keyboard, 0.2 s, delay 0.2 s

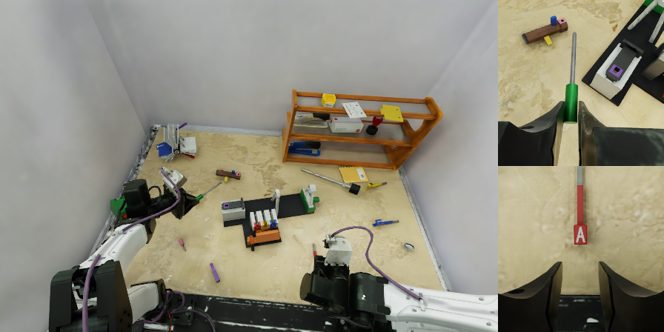R 227 746 178, 6 75 66, 100 -1 -7, 39. L -170 698 406, 70 31 64, 70 -11 -71, 14. Camera 819, 1 79 62, 100 -2 0

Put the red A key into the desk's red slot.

L> d11 f5 s18 k1 e7 l1 x14
